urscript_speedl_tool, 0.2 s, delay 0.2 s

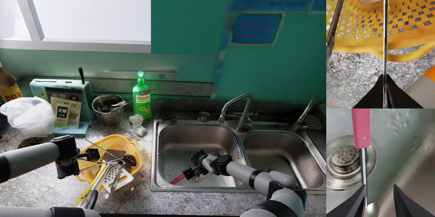R 186 897 644, -26 82 51, -56 -55 62, 35. L -323 719 460, -19 98 11, 42 18 -89, 4. Camera 978, 2 65 76, 100 -3 0

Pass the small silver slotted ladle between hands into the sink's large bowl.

speedl(in_tool([0.049, 0.133, -0.226, -0.22, -0.21, 0.41]), a=5) # right
rq_move(153) # right
speedl(in_tool([-0.019, -0.037, -0.171, 0.01, 0.03, 0.01]), a=5) # left
rq_move(255) # left
